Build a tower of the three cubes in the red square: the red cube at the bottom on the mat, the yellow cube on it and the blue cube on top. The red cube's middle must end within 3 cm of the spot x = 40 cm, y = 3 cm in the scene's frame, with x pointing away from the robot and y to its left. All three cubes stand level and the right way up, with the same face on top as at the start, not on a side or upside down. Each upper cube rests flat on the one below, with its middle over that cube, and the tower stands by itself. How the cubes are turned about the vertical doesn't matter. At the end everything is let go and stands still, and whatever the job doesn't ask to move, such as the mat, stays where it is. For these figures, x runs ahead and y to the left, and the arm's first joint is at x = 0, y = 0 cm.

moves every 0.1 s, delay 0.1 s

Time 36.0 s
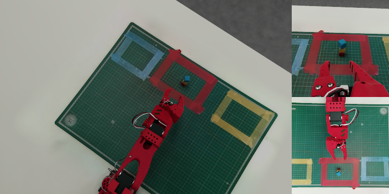C579 R522666287543559568585500447033

R502499498
R502499499
R502499499
hold
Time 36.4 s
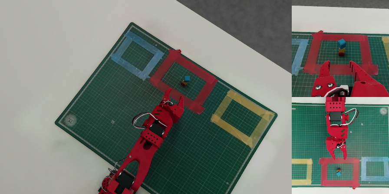C579 R522666287543559568584500446033

hold
hold
hold
hold
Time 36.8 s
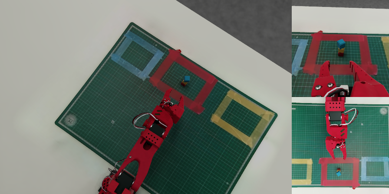C579 R522666286544559568584500446033

hold
hold
hold
hold
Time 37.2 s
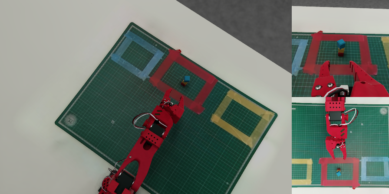C579 R522666286544559568584500446033

hold
hold
hold
hold
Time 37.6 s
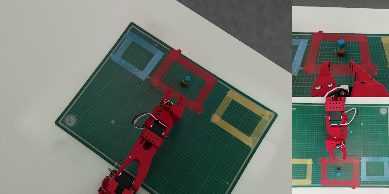C579 R522666286544559568584500446033

done
